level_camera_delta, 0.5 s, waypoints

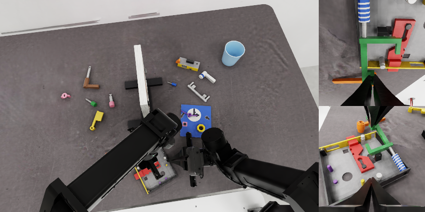R 31 720 71, -87 49 -4, -4 1 100, 0. L -75 684 69, -32 93 -20, 51 -1 -86, 4. Camera 747, -1 94 35, 100 1 0

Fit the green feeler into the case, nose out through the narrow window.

R509516498497504491500 L508503504501501500496
